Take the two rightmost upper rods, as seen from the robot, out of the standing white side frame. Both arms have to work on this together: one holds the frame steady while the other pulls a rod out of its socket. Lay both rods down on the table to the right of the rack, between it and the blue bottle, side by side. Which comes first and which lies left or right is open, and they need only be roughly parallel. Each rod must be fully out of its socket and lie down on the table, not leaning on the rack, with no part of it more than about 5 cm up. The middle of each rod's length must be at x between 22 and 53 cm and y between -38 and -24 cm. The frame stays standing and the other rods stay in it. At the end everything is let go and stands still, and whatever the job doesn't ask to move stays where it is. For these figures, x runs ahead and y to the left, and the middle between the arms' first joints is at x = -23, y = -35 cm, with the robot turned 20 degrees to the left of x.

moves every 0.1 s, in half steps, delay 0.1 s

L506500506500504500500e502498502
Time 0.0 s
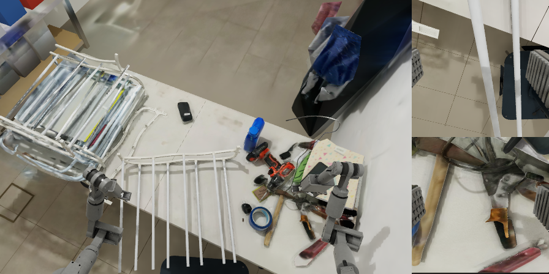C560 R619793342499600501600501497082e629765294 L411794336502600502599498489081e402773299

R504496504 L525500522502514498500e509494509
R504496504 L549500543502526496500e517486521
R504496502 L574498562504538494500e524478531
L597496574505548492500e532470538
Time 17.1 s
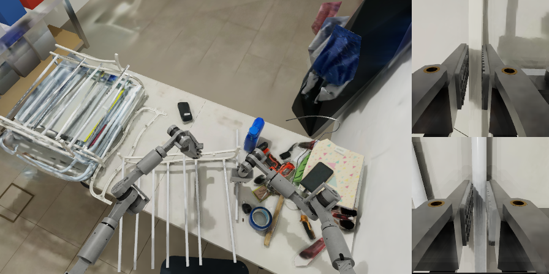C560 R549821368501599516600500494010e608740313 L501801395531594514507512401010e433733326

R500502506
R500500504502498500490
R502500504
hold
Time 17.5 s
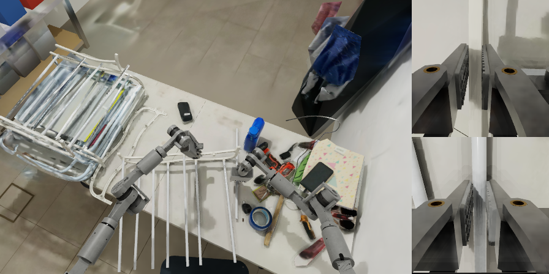C560 R548821369501599517600500495010e607740313 L501801395531594514507512401010e433733326

R500502502
R500504504500498500490
R500504504500496500490
R500504502498496500490
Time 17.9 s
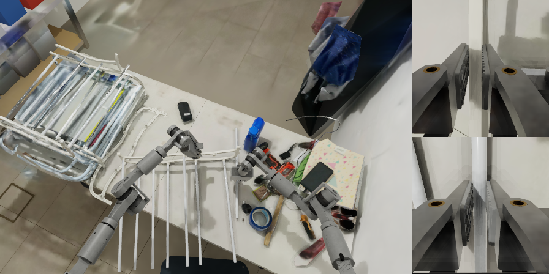C560 R549821370501598517600500496010e607740313 L501801395531594514507512401010e433733326

R500504502498496500490
R500504502
R498504502500496500490
hold
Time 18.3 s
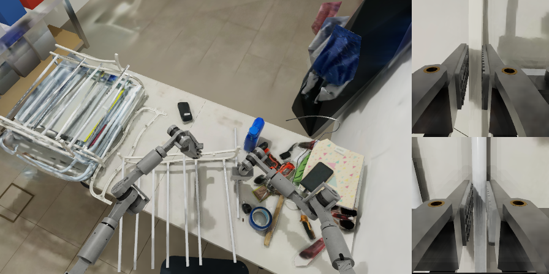C560 R549822370501599517600500499010e607740313 L501801395531594514507512401010e433733326

hold
hold
hold
hold
R500500500500500500534
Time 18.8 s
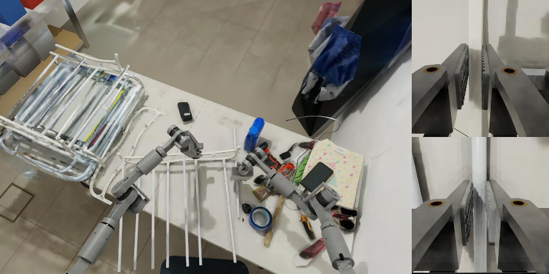C560 R549822370500599517600500500010e607740313 L501801395531594514507512401010e433733326

R500500500500500500534
R500500500500500500530
R500498500500500500511
R500486500
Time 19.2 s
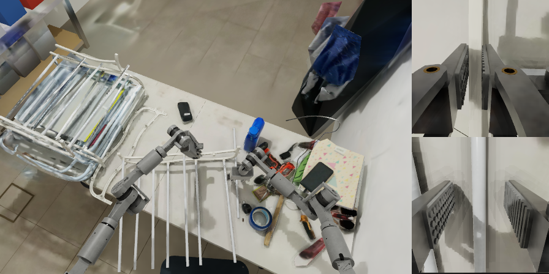C560 R549822370500599517600500500042e607740313 L501801395531594514507512401010e433733326

R500476500
R500472502
R500470502
R500470502
